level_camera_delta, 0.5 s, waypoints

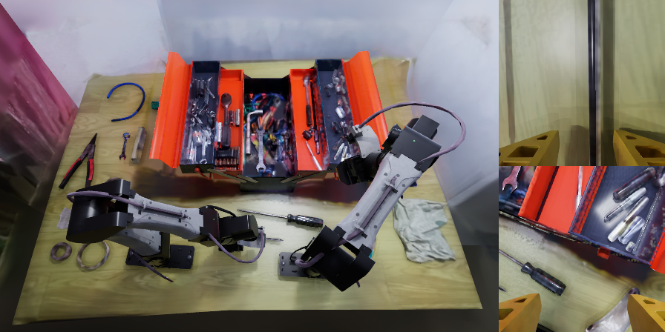R 282 647 370, -19 88 43, 93 1 37, 57. L -13 892 264, 32 91 26, -9 30 -95, 35. Camera 913, 1 87 50, 100 -2 0

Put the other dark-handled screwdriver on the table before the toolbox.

R501500500500500500501 L495412483499499501501
